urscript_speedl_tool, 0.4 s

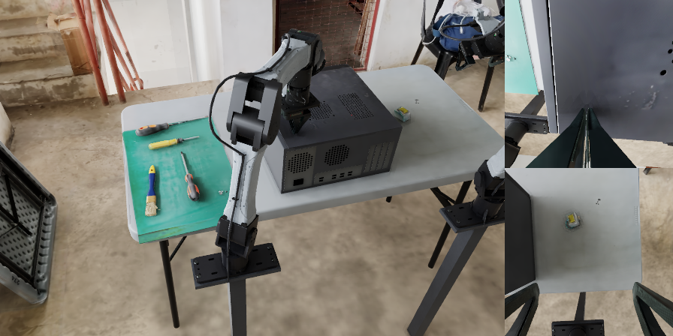R 608 604 1047, -10 90 43, 98 1 21, 98. L 111 714 904, -1 100 -1, 92 1 40, 4. Camera 906, 0 69 72, 100 0 0

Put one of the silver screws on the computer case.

speedl(in_tool([0.000, 0.000, 0.000, 0.00, 0.00, 0.00]), a=5) # right
rq_move(0) # right
speedl(in_tool([0.000, 0.001, 0.018, 0.00, 0.00, 0.00]), a=5) # left
rq_move(255) # left
